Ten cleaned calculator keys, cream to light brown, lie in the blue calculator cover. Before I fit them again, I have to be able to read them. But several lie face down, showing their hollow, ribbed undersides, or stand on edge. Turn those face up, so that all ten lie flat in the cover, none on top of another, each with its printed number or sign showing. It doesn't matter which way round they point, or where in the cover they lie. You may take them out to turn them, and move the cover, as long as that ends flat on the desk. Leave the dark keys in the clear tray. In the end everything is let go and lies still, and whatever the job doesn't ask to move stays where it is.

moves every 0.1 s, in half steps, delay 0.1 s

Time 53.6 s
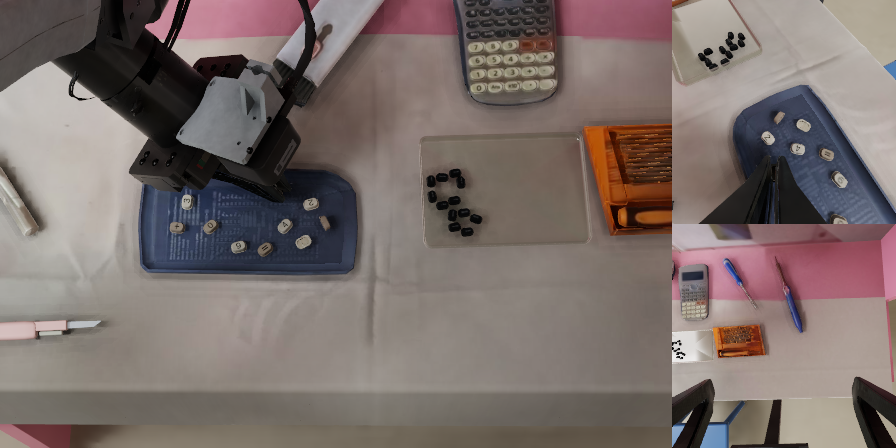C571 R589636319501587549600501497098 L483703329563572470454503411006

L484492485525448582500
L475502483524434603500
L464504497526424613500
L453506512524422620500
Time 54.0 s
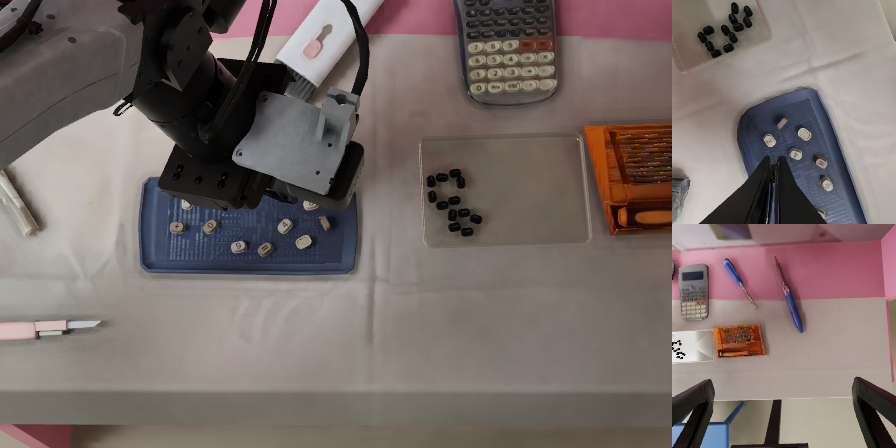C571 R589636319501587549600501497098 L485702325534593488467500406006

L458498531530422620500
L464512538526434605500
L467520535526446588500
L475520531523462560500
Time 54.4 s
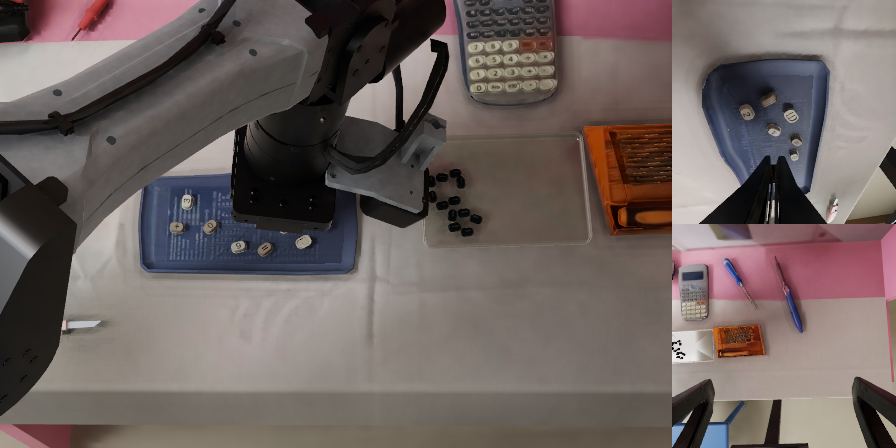C571 R589636319501587549600501497098 L481703324475596491498490400006

L482518527520474540500
L488512517516486525500
L493508512512492516500
L494502508509496510514
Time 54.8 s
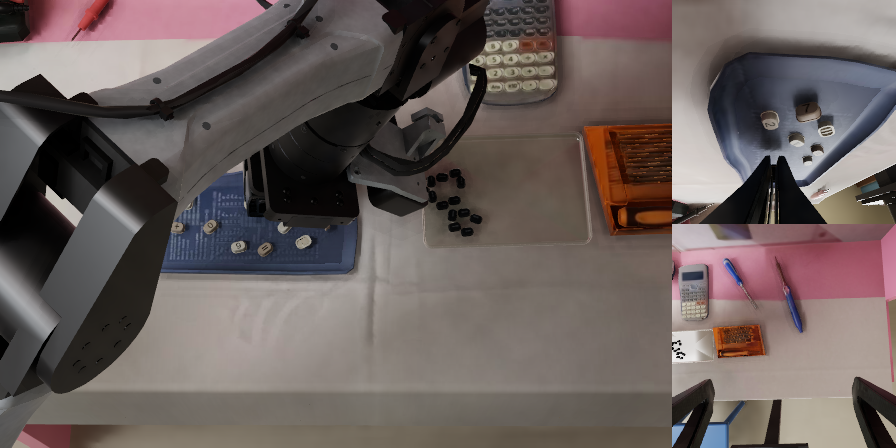C571 R589636319501587549600501497098 L478706326457590491512496401006

L495500505508498508511
L497498505508500506506
L497498505506500507500
L497500503506500507500
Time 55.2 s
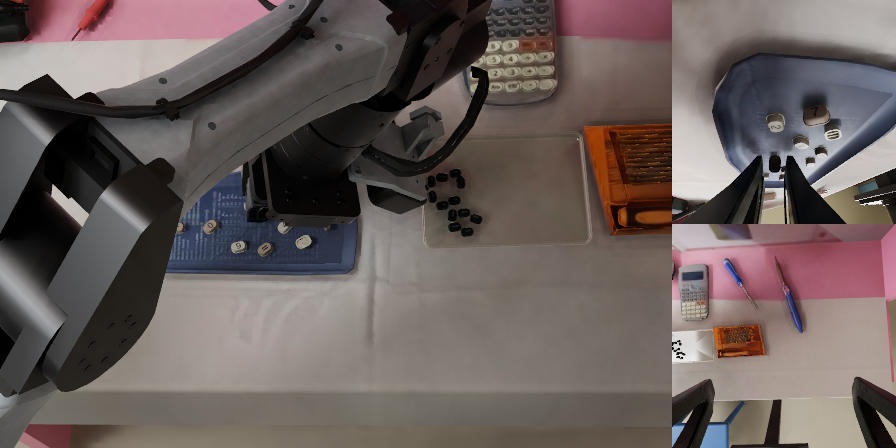C571 R589636319501587549600501497098 L478707327455589492513497401017

L499500502505500505500
L501478506510500500500
L504456509516500496500
L507444511518500491500
L509430512522500488500
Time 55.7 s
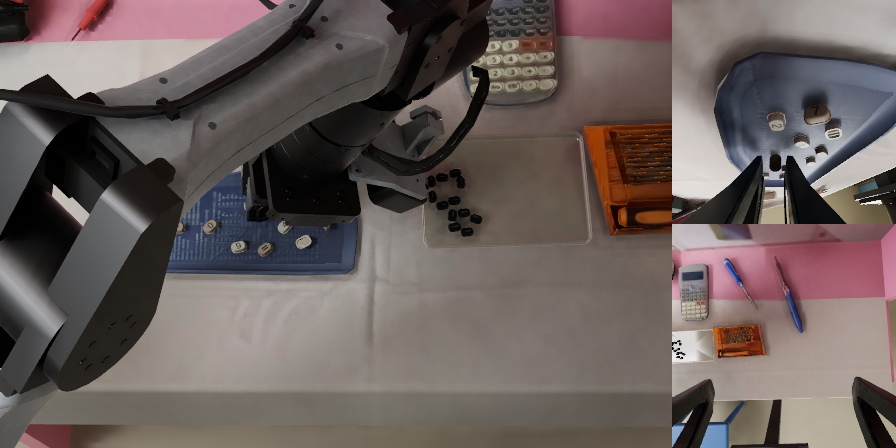C571 R589636319501587549600501497098 L478706327456589492514498401017

L507432513523500476511
L502444510520502464511
L492464502517504436507
L485478498513508412500
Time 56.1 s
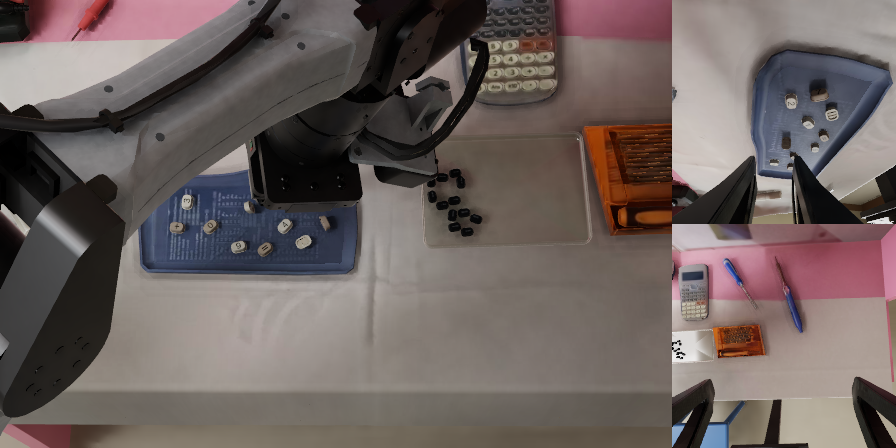C571 R589636319501587549600501497098 L481700329470595503514507401028

L477476491510512401500
L483474480509518395500
L494482468508524393500
L502488460508528391500
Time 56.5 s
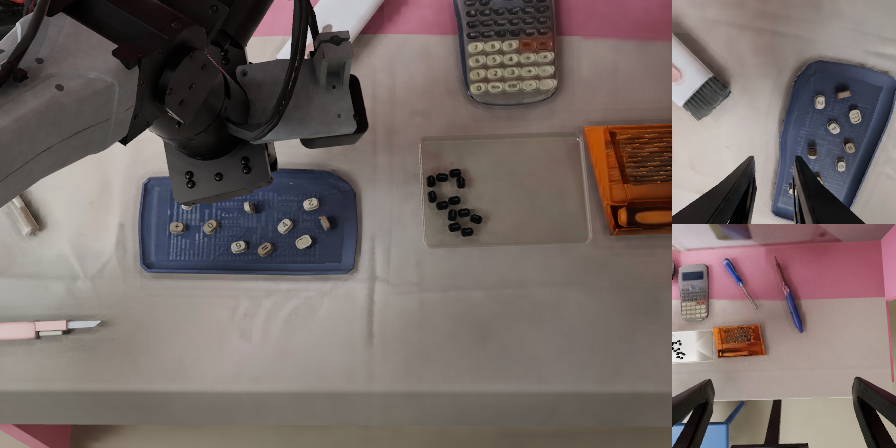C571 R589636319501587549600501497098 L477699334524595518519513403029

L509498454503526406500
L512504450497524422500
L517506451493520446500
L512510458489516464500
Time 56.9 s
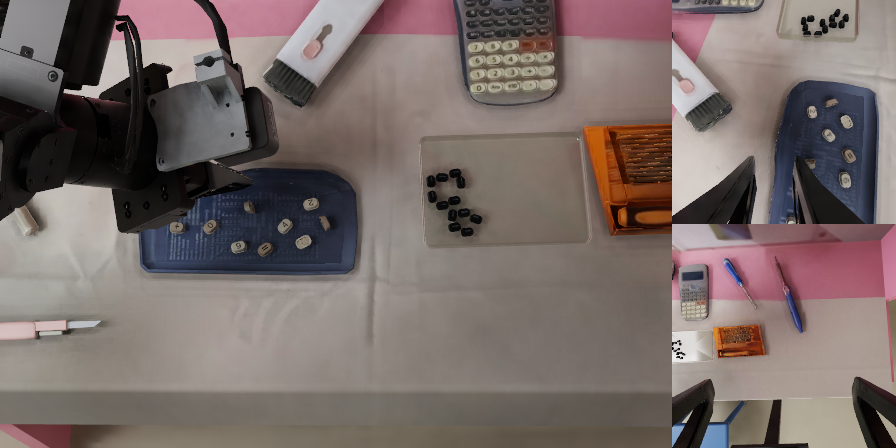C571 R589636319501587549600501497098 L476701333565573519517510402029

L508514465489512480500
L501520471489506488500
L499514478494504493500
L498510482495502495500
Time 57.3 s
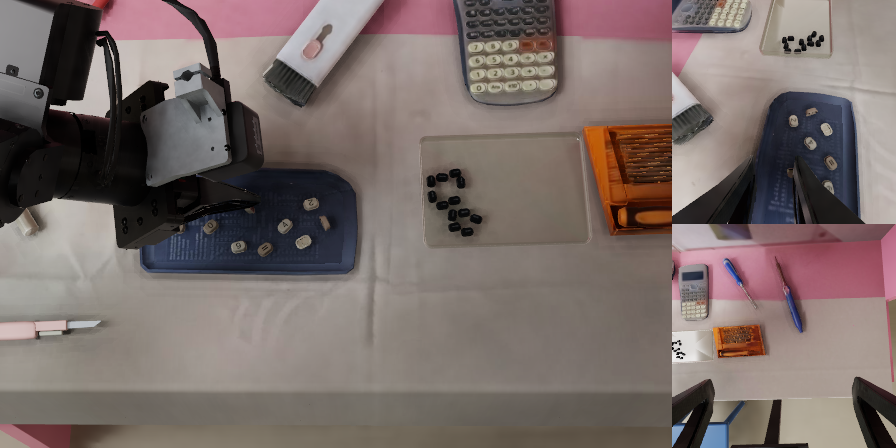C571 R589636319501587549600501497098 L478702330574566513513505401029

L496510484
L494510485
L495510487
L495510487
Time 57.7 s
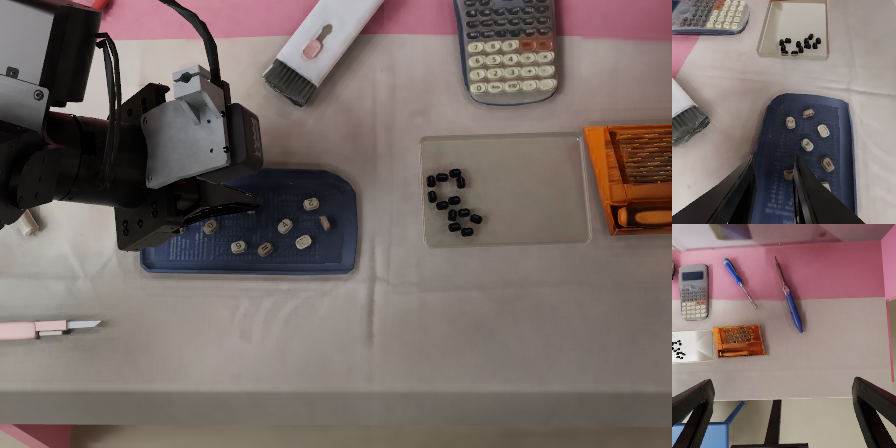C571 R589636319501587549600501497098 L478702329575565513513504401029

L495510487
L495510487
L495510487
L495508489
L496506491
L496506491
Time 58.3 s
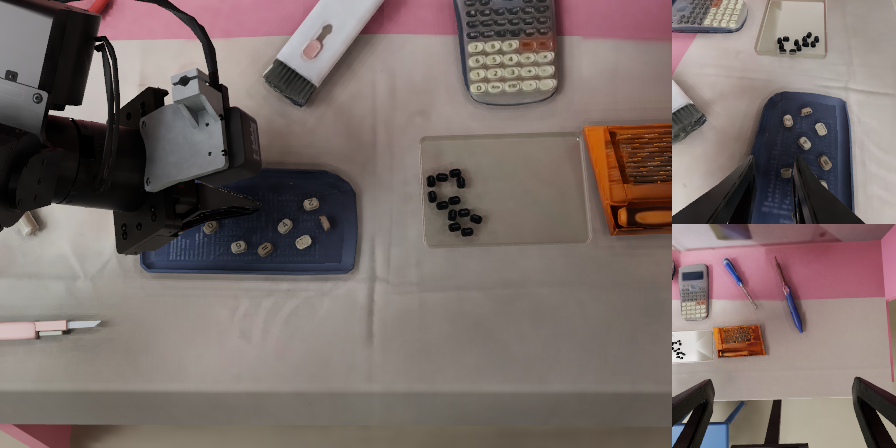C571 R589636319501587549600501497098 L478702329575565512513503401029

L496506491
L498506490
L498506490
L499504494
L499502496
L499502496
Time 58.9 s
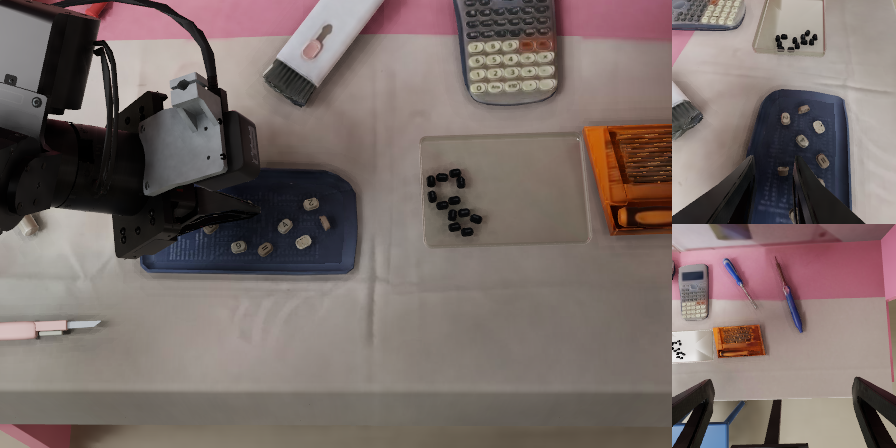C571 R589636319501587549600501497098 L478703328575565512513503401029

L499502496
L499502496
L499502496
L499502496
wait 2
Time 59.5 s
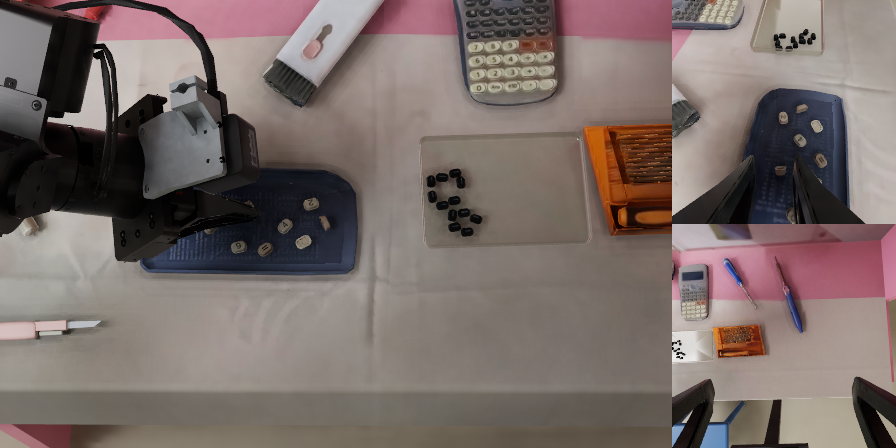C571 R589636319501587549600501497098 L478703328575565511513503401029

hold
hold
L496504501500500502489
L496510501499498502489
L496512501499498504494
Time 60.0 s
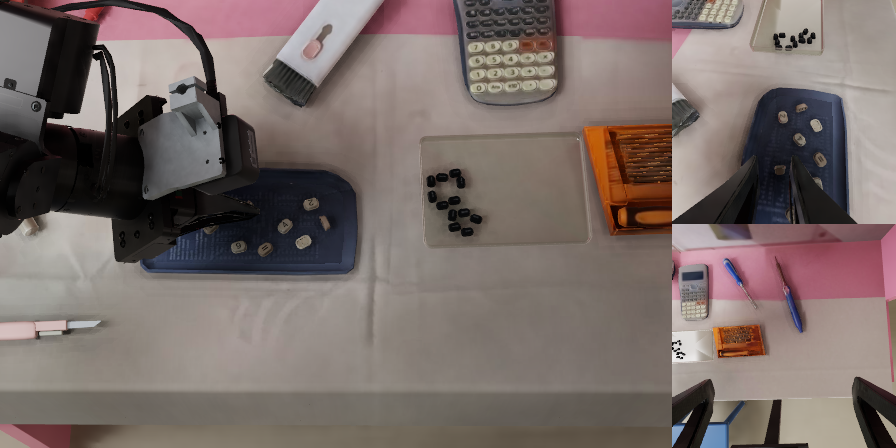C571 R589636319501587549600501497098 L477703327575565512513503401021

L496518499497500505500
L495522497495500505500
L495520497495500505500
L496518499495498505500
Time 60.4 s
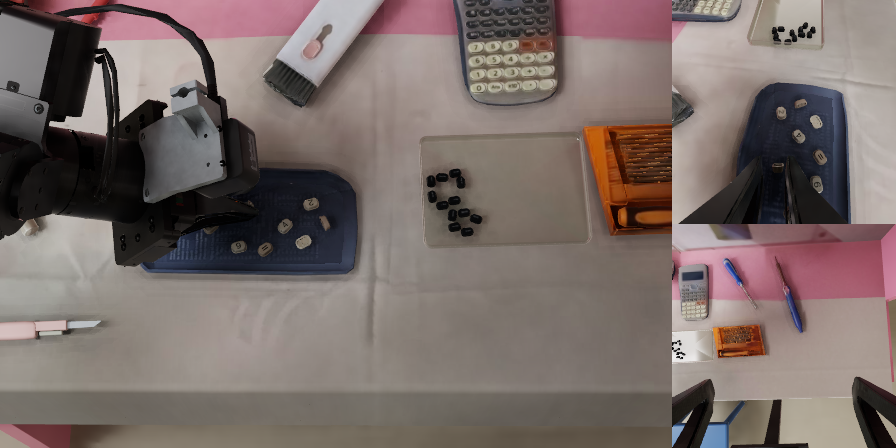C571 R589636319501587549600501497098 L477705327575566510513501401018

L495520497495498505500
L495520497495500505500
L495522497495500505500
L495522497495498505500
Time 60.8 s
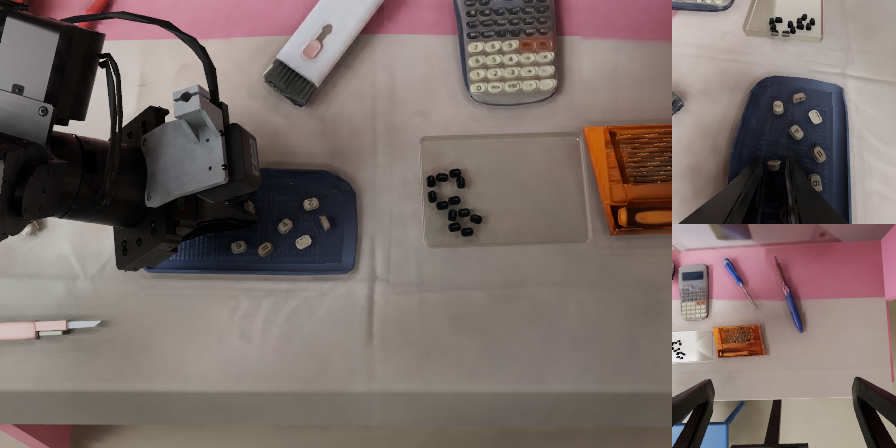C571 R589636319501587549600501497098 L477707326574567509513499401018

L500500500500500500500
hold
hold
hold
L500500500500500500487
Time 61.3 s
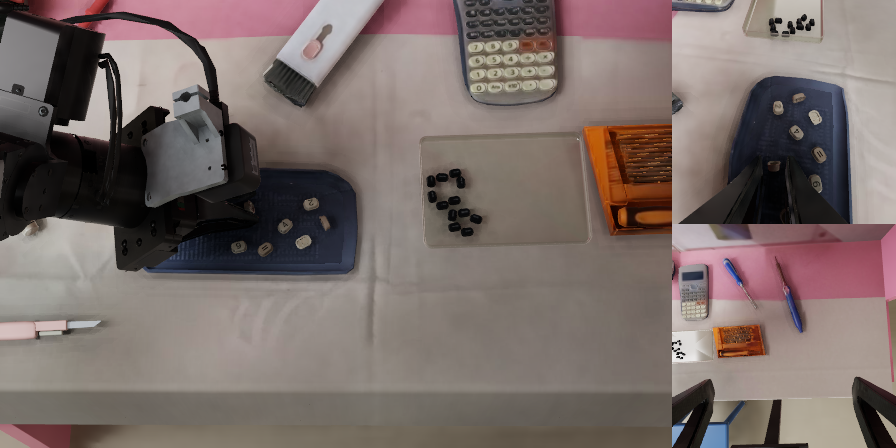C571 R589636319501587549600501497098 L477707327575566509513499401018

L500500500500500500487
hold
hold
hold
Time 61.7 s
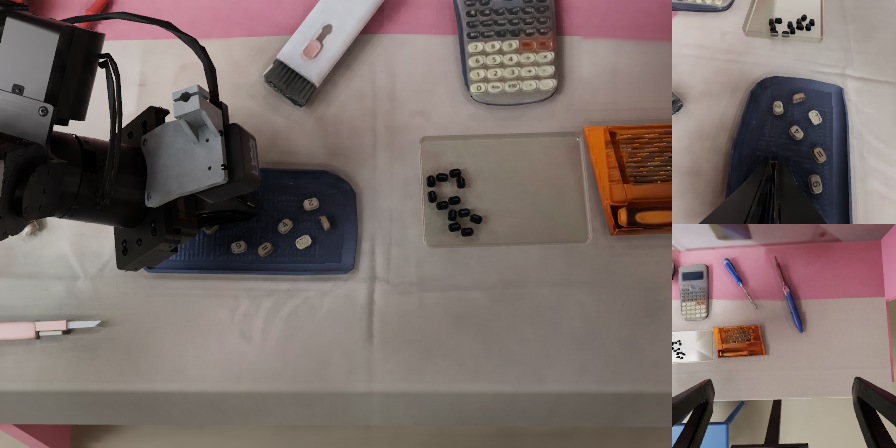C571 R589636319501587549600501497098 L477707327575566509513499401006

hold
L501474506508500498500
L503446514517500496500
L503448514515500509500
L502458510508498525500
L502476516503496561500
L507476527503498588500
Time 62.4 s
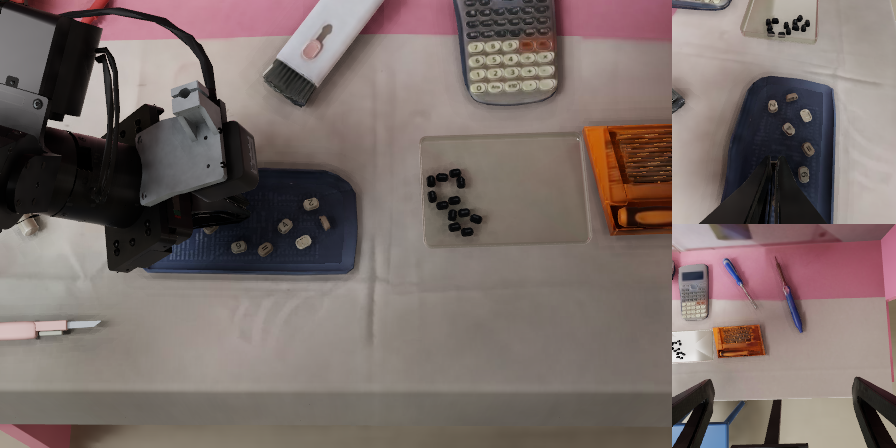C571 R589636319501587549600501497098 L476704324569573506513495401006

L506474540510498605500
L495488547510494613500
L483506539506490622500
L481504540508490624500
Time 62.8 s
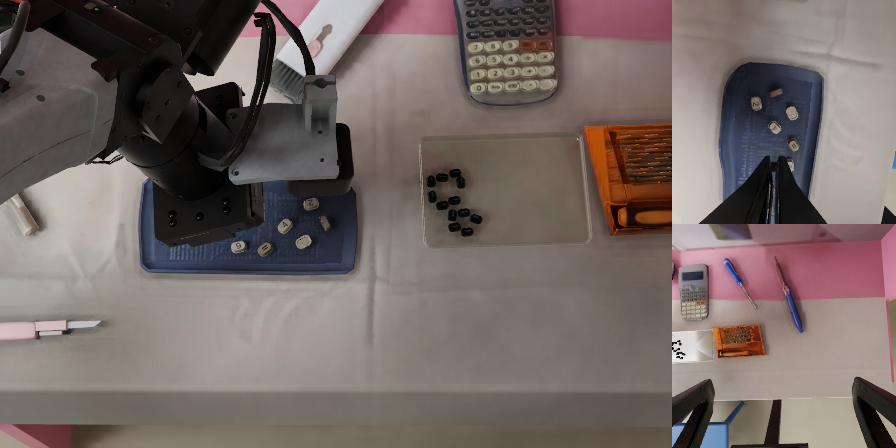C571 R589636319501587549600501497098 L478701322522597495509493401006

L486504545514492606500
L491506546519496586500
L489510540519496559500
L492512533518498539500
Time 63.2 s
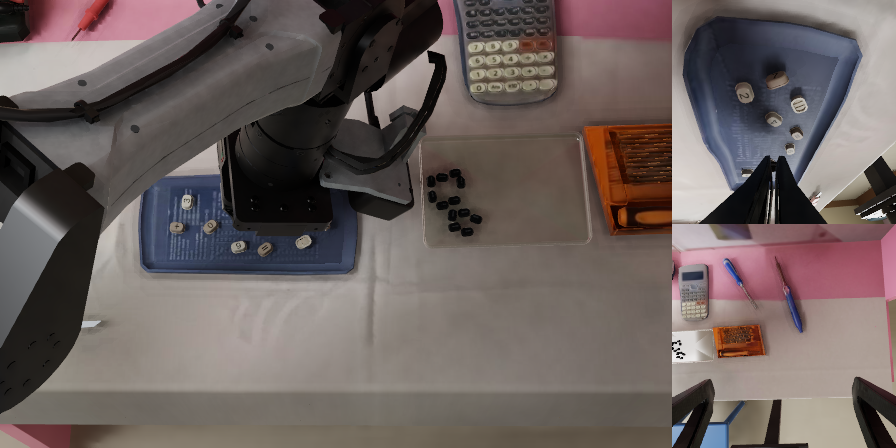C571 R589636319501587549600501497098 L476705324463592489513493401006

L496506526514498523500
L499502519512500516500
L504498516511502510510
L505496511510502508510
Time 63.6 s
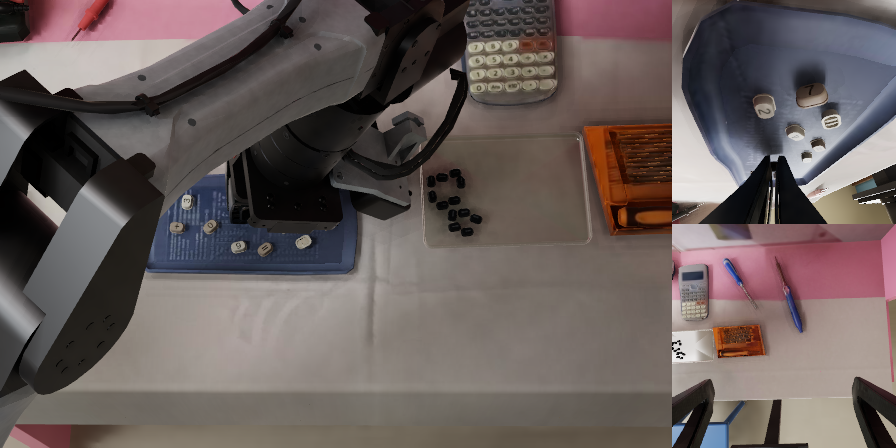C571 R589636319501587549600501497098 L475707325456589490514496401008

L507494511510502506507
L507494511507502504500
L507494511507502504500
L507496511507502504500
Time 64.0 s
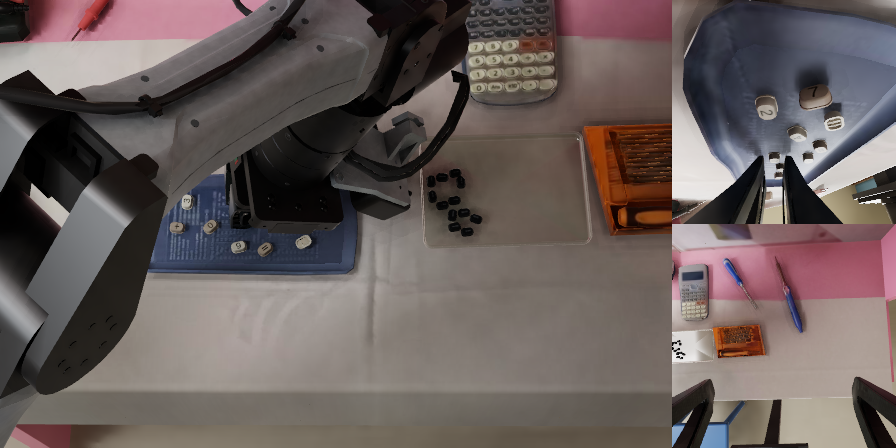C571 R589636319501587549600501497098 L475707325455589490515497401015

L510474514512502499500
L513452517517502496500
L515438519521502493500
L517424520524502488500
L527432518523496484513
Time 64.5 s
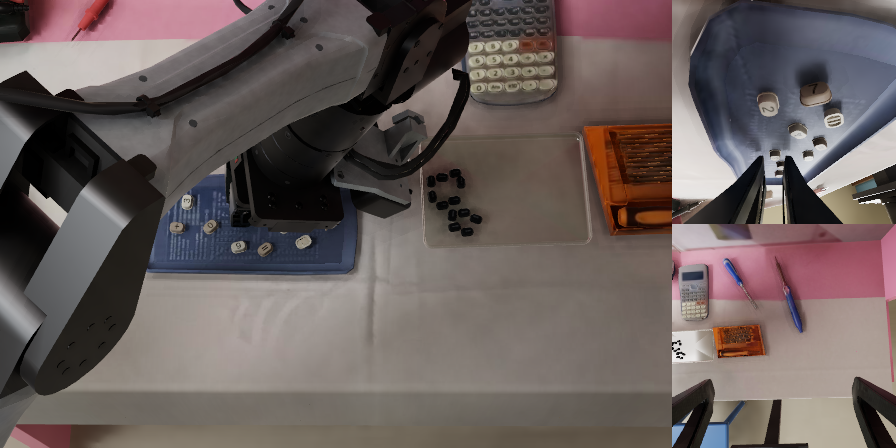C571 R589636319501587549600501497098 L475706326456589491515497401015

L536446512518488483513
L560470501515472478507
L582480490514458472500
L581494484510458475500
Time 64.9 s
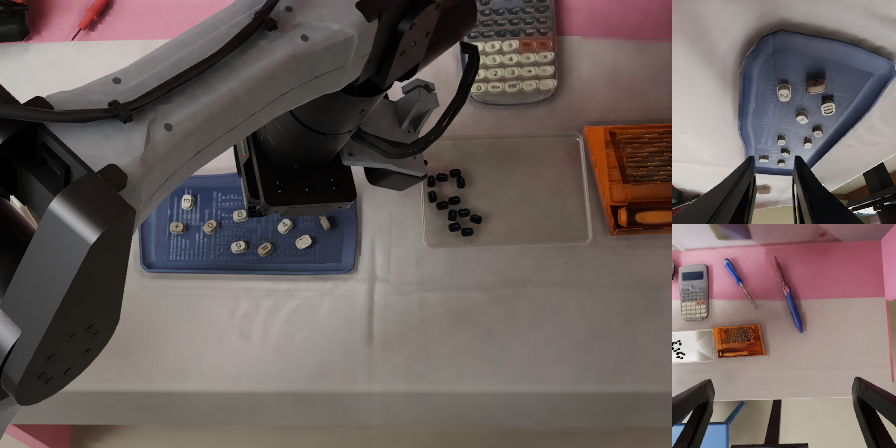C571 R589636319501587549600501497098 L481700327466594494525502403028

L572508482505460480500
L549518488501470489500
L533524494501478496500
L524520498501488498500
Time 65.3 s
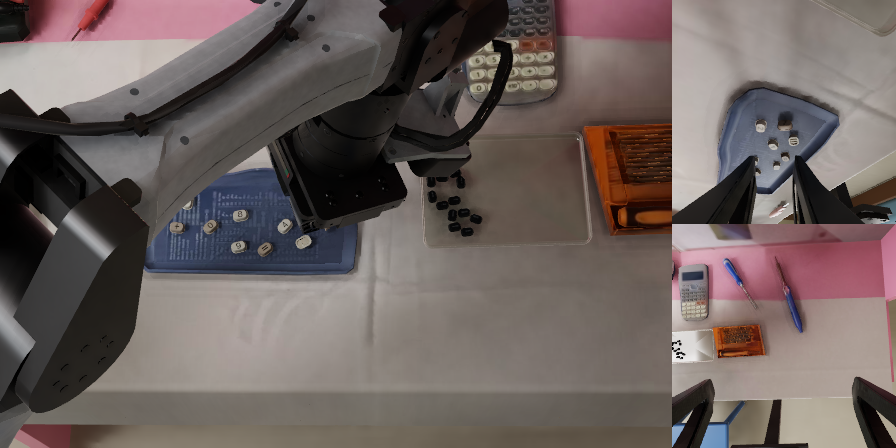C571 R589636319501587549600501497098 L487703323474596488540500408028

L521514501504492499500
L519506501
L515502502
L515500502
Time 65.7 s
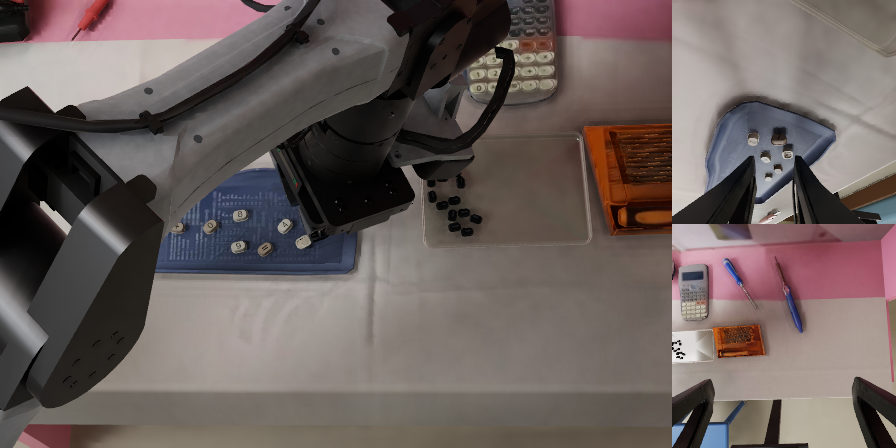C571 R589636319501587549600501497098 L488704323474596487543499410028

L514500505
L514500505
L514500505
L514500505
L514500505
L512500505
L507500504
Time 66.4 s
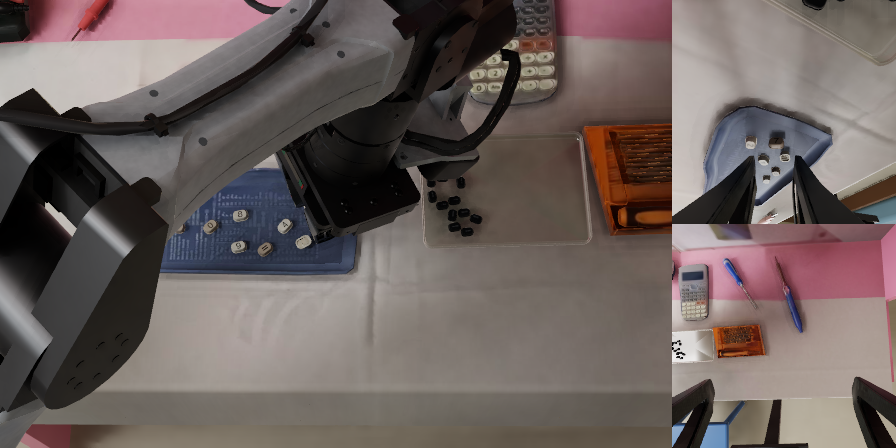C571 R589636319501587549600501497098 L489704323475596487543500410028

L503500503
L501500504
L501500504
L499500504
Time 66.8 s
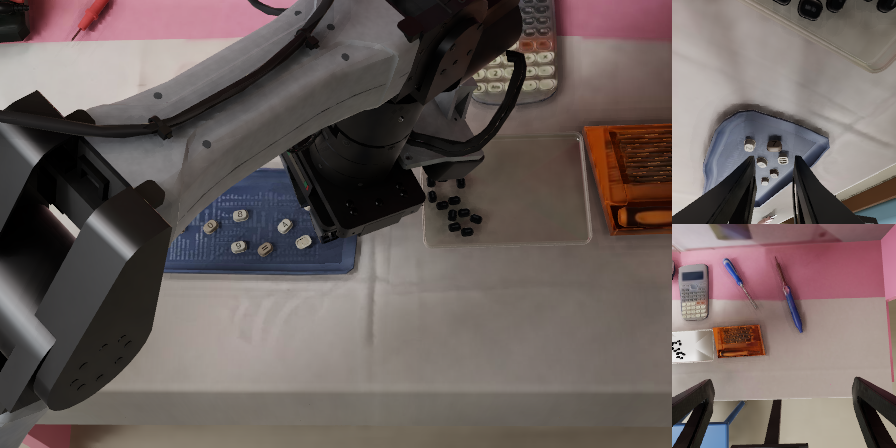C571 R589636319501587549600501497098 L490704323475596488544500410028

L501500504
L501500504
L499498504
L499498504
L499498504
L499498504
L499498504
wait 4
L500506500498502500489
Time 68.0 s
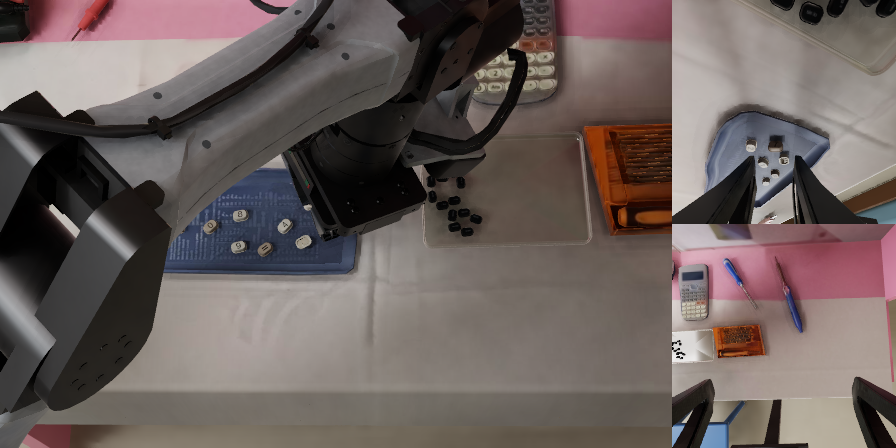C571 R589636319501587549600501497098 L490704323475596488543500410028

L502512500498500500489
L502514500498500500494
L501516498496500501500
L499516496497500503500
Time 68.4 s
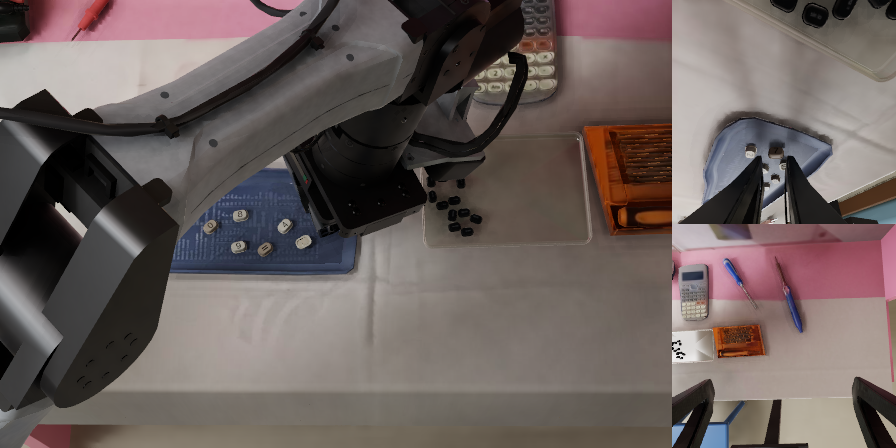C571 R589636319501587549600501497098 L490706323474596488543500410018

L499514496
L499514496497500503500
L497514497
L497514497497500503500
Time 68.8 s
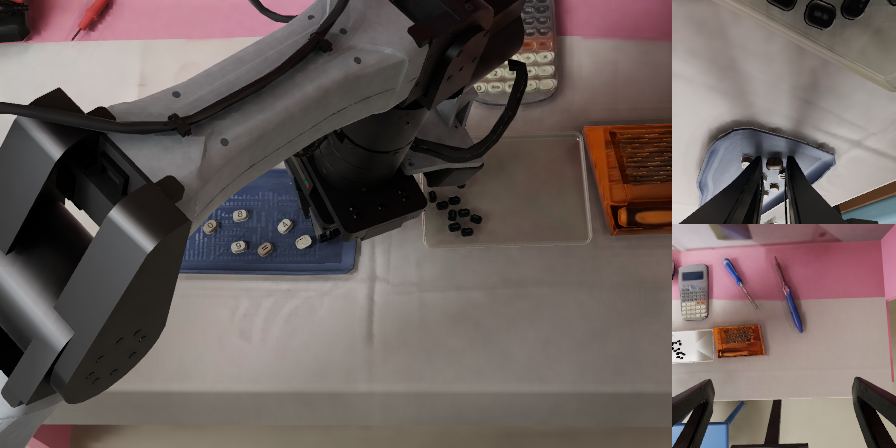C571 R589636319501587549600501497098 L490708323473595487543500410018

L497518495
L494522493495500503500
L494524491493500506500
L492530492493500506500
L500500500500500500500
hold
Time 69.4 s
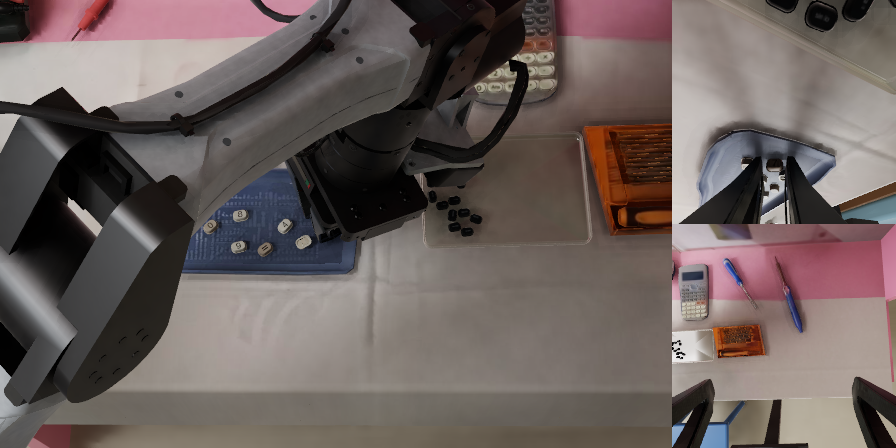C571 R589636319501587549600501497098 L490708323473595486543500410018

hold
hold
L500500500500500500489
L500500500500500500489
L500500498500500500495
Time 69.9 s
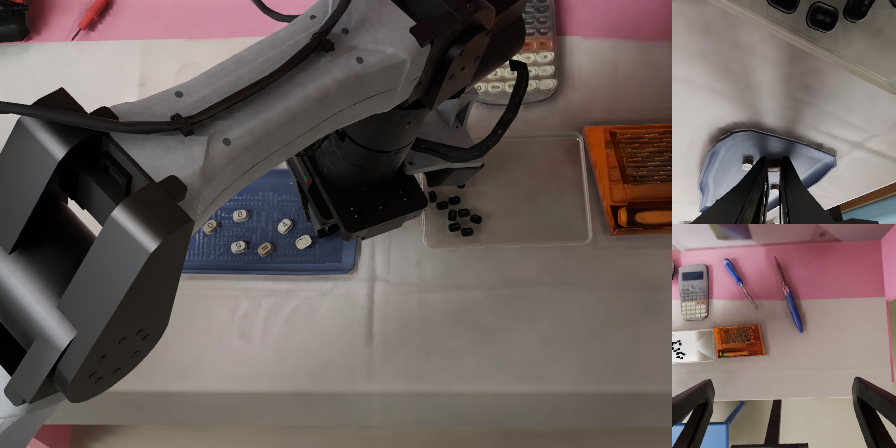C571 R589636319501587549600501497098 L490708323473595487543500410011

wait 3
L505472503505500495500
L510444506509500487500
L510432508513500484500
L513418511516500482500
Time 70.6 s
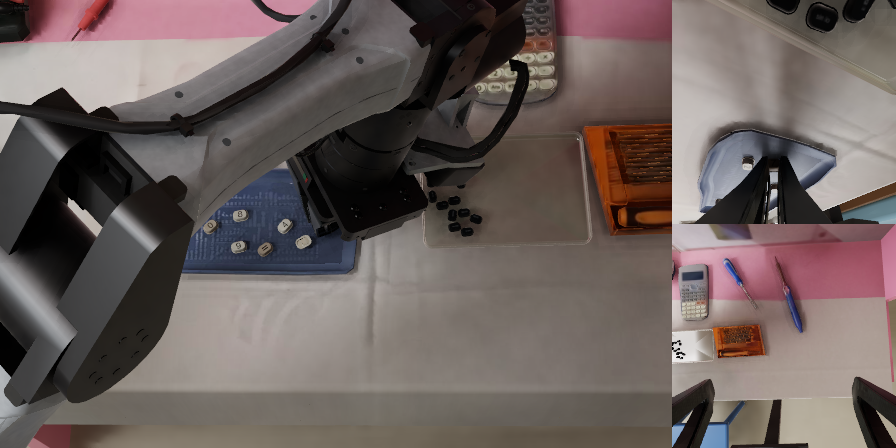C571 R589636319501587549600501497098 L490707323473595487543500410009

L505428511519500470500
L496446507522502464500
L473460500527504444500
L458468498533508424500
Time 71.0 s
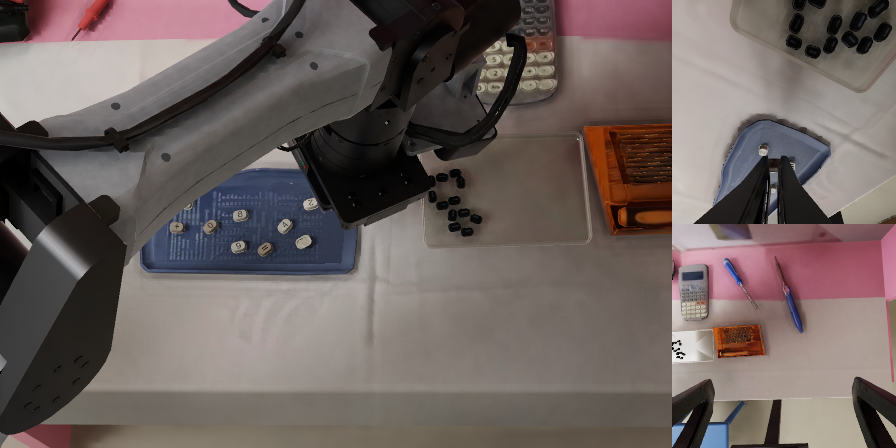C571 R589636319501587549600501497098 L493701327490599502543506410009

L443466496534510413500
L444468489535514411500
L452484481534520411500
L458502471532522412500
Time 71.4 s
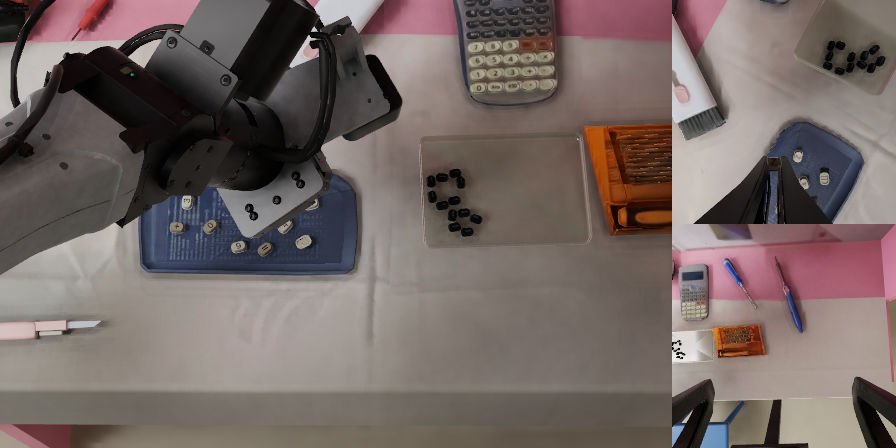C571 R589636319501587549600501497098 L486697333544583535549511413009

L466520461519522429500
L475534451505522445500
L490538451495520464500
L493552456484516479500
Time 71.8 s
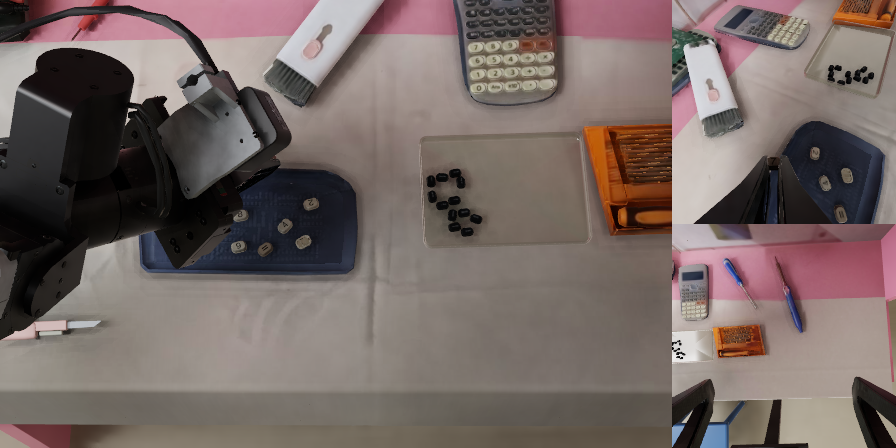C571 R589636319501587549600501497098 L481699333569559543548509412009

L494548458481512490500
L493532471486508493500
L495516479490504494510
L493510481493504496510
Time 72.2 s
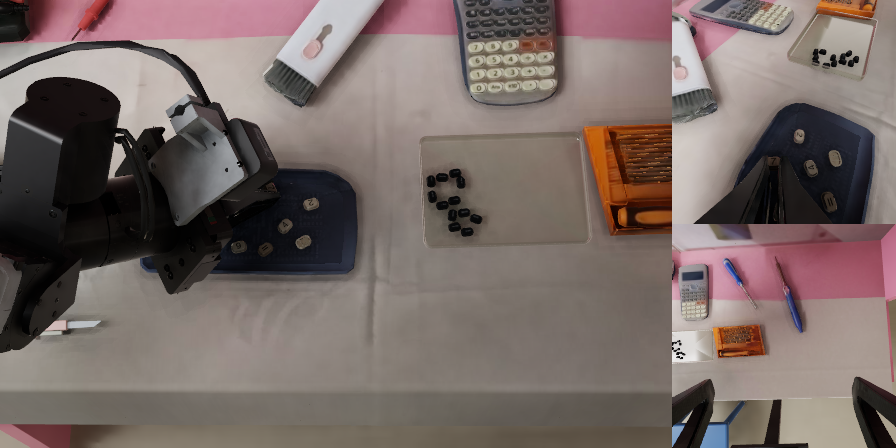C571 R589636319501587549600501497098 L481706329573557537544502410011

L492508484493502496507
L492506484495502497500
L492506485495502497500
L492506485495502497500
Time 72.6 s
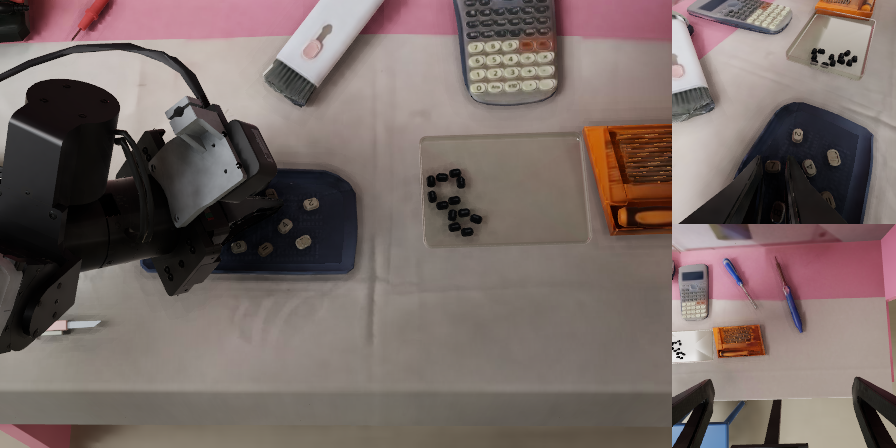C571 R589636319501587549600501497098 L481706329574557536544501410018

L496478491502502493500
L497452497510502491500
L500448494503502503510
L501450489494500518510
L510460491481496548506
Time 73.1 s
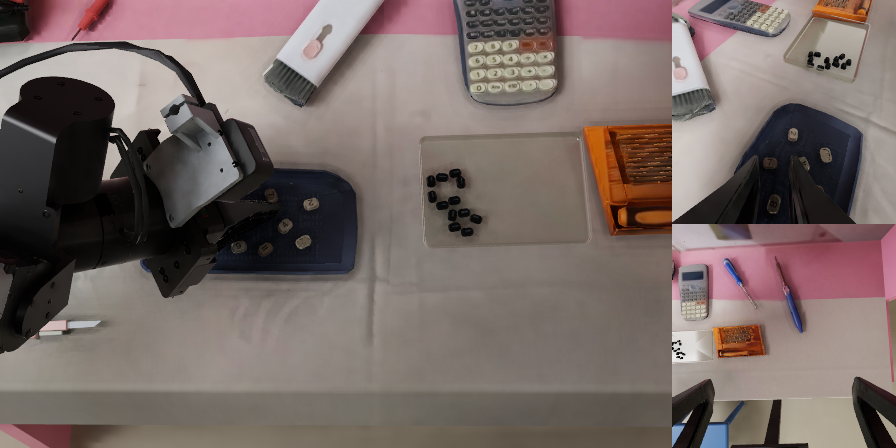C571 R589636319501587549600501497098 L480704327572560534544498410025

L520458499479496571500
L524458506480494583500
L520466516481492589500
L511492512472488596500
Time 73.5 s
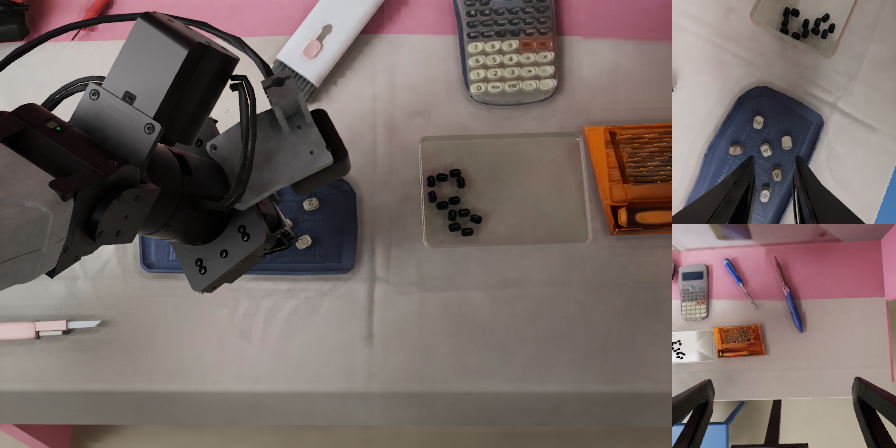C571 R589636319501587549600501497098 L484700320534593511544494410029

L509502510468484597500
L510506514477486580500
L510510516483486562500
L501512512490488542500
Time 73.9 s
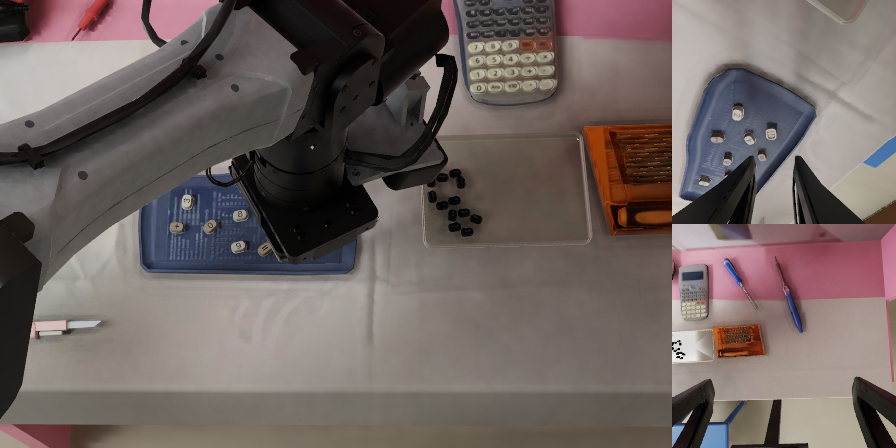C571 R589636319501587549600501497098 L486702318484598488548497412029

L500514510496492526500
L497510505500494515500
L497504503498496509500
L496500501
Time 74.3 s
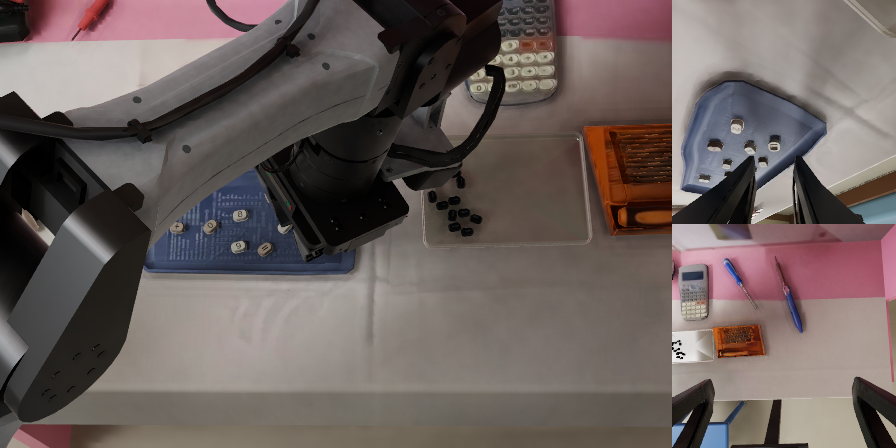C571 R589636319501587549600501497098 L486704319474595485551500414029

L496498501
L496498499
L496496499
L496498501
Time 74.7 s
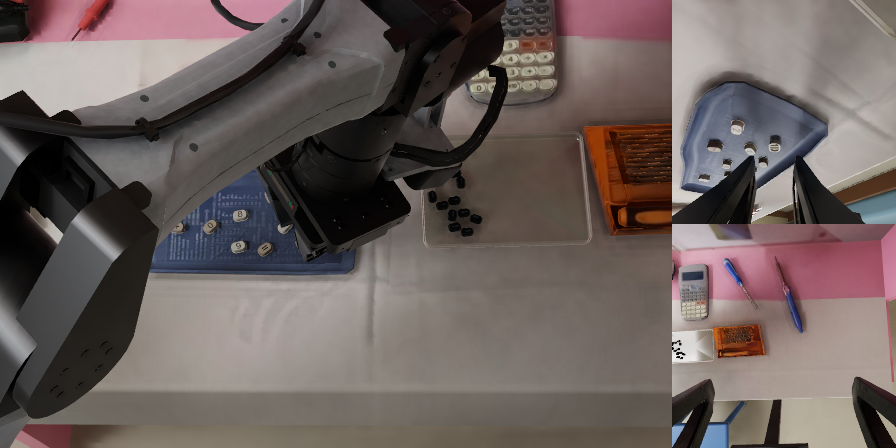C571 R589636319501587549600501497098 L486704319473595484552500414029

hold
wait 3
L496504499499500502486
L495510497497500503486
L495512495497500505492
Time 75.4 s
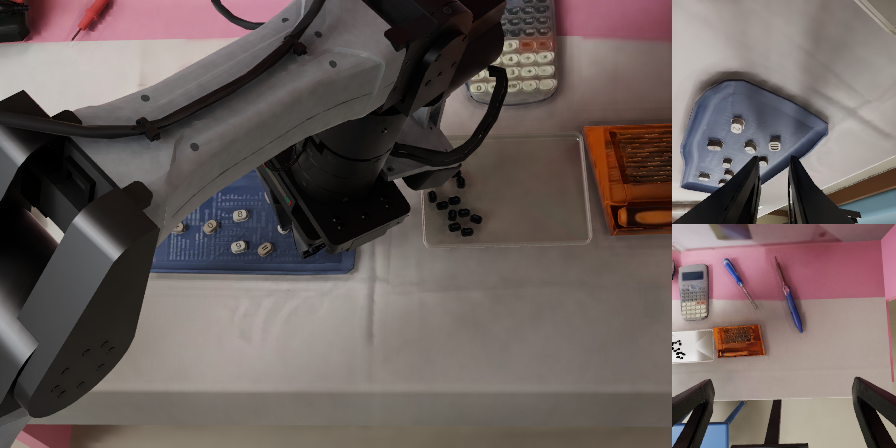C571 R589636319501587549600501497098 L486705319472595484552500414019

L493516496495500505500
L493516496495500505500
L495514495
L495512497497500503500
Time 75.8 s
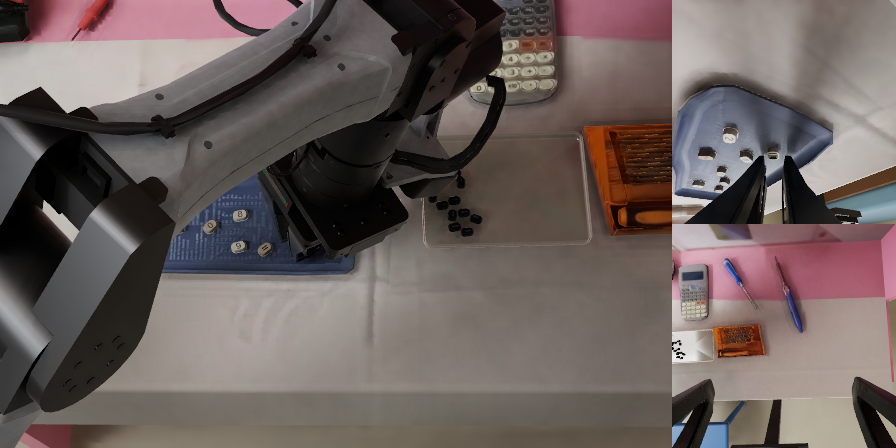C571 R589636319501587549600501497098 L485707319470594482552500414015

L495514497497500503500
L495514497
L495516495495500503500
L494522493495500505500
